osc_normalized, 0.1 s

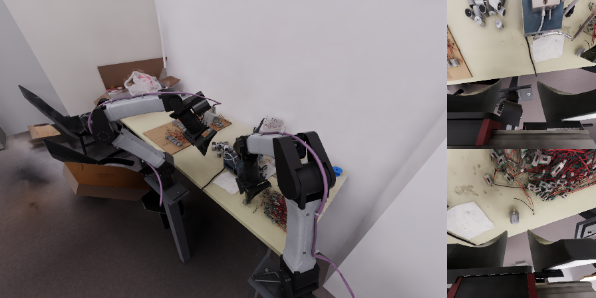R 158 -21 58, 14 -10 -98, -41 -91 4, 47. L 152 241 172, 45 -8 -89, -18 -98 0, 87. Camera -263 -290 647, 59 55 -59, 68 -73 0

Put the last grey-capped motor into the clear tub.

[0.000, 0.002, -0.039, 0.000, 0.000, 0.000, -0.06, 0.000, 0.000, 0.000, 0.000, 0.000, 0.000, -0.99]
